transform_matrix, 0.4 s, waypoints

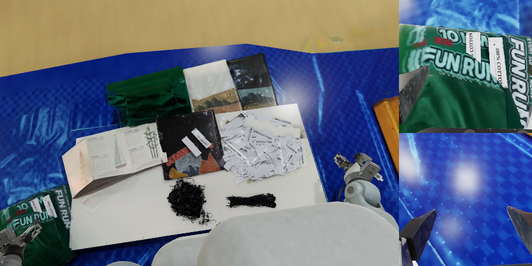R 298 -618 123, 56 -43 -71, -63 -78 -3, 82. L 204 730 165, 64 28 -72, 40 -92 0, 101. Camera 103 66 1190, 35 -5 -94, -14 -99 0
right matrix: 0.539 -0.626 0.563 0.298 -0.459 -0.779 -0.427 -0.618 0.706 -0.028 -0.708 0.123; gripper: 0.082
left matrix: 0.655 0.402 0.639 0.204 0.288 -0.916 0.281 0.730 0.698 0.000 -0.716 0.165; gripper: 0.101

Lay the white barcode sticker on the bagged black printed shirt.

right matrix: 0.427 -0.819 0.383 0.220 -0.622 -0.574 -0.533 -0.745 0.656 -0.010 -0.754 0.108; gripper: 0.083
left matrix: 0.656 0.401 0.640 0.205 0.287 -0.916 0.281 0.730 0.698 -0.001 -0.716 0.165
